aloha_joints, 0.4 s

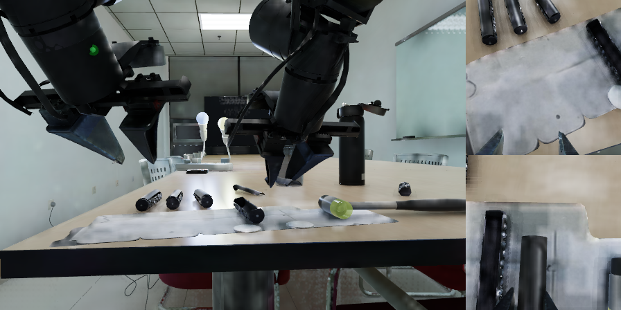R joints 39 99 63 -20 15 21, 361 -71 59, 56 15 -82, 22 -98 -3, 18. L joints -47 76 43 -17 -24 -25, 280 104 92, 68 -15 -71, -21 -98 0, 36. Camera -46 -13 97, 100 2 -2, 2 -100 -1
[-0.823, 1.332, 0.756, -0.296, -0.414, -0.439, 0.40, 0.672, 1.730, 1.107, -0.351, 0.253, 0.373, 0.20]

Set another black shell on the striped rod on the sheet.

[-0.823, 1.332, 0.756, -0.296, -0.414, -0.439, 0.41, 0.721, 1.829, 1.212, -0.366, 0.279, 0.413, 0.00]
